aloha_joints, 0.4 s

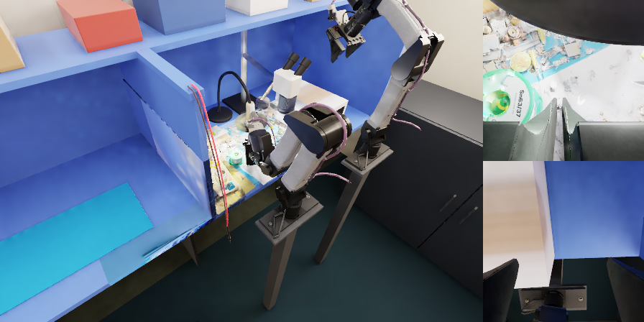R joints -12 84 111 -87 -5 -9, 274 -280 307, 50 -1 -86, -3 -100 -1, 87. L joints -3 75 3 47 15 9, 287 175 22, 87 -31 -39, -35 -94 -3, 5. Camera -284 658 713, 56 -44 -70, -62 -79 0
[-0.053, 1.304, 0.056, 0.828, 0.258, 0.150, 0.06, -0.210, 1.474, 1.939, -1.514, -0.096, -0.157, 1.00]

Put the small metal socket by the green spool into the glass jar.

[-0.048, 1.281, 0.059, 0.832, 0.257, 0.155, 0.00, -0.210, 1.474, 1.939, -1.514, -0.096, -0.157, 1.00]
